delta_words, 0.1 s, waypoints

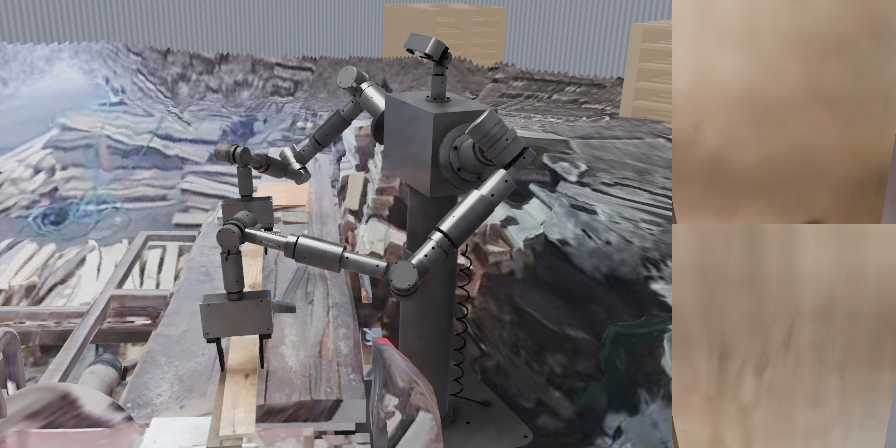R -254 814 1998, 4 100 1, -100 4 -7, 78. L -205 823 1368, 4 100 2, 100 -4 7, 78. Camera 873, 0 34 94, 100 0 0

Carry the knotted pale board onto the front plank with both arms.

R left 1 down 4 tipaway 0 close 28 L down 3 tipaway 0 close 28
